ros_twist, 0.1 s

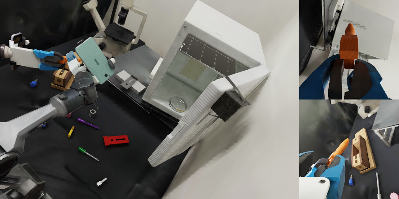R 364 -72 319, 67 63 -39, 27 -70 -66, 44. L 377 4 260, 70 -72 4, 21 26 94, 15. Camera -174 -509 867, 74 13 -66, 47 -80 37

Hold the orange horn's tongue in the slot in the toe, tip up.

right_twist: {linear: {x: -0.006, y: -0.005, z: 0.004}, angular: {x: 0.49, y: 0.39, z: -0.31}}
right_gripper: {position: 0.045}
left_twist: {linear: {x: -0.100, y: -0.066, z: -0.029}, angular: {x: -0.21, y: 0.34, z: -0.37}}
left_gripper: {position: 0.000}
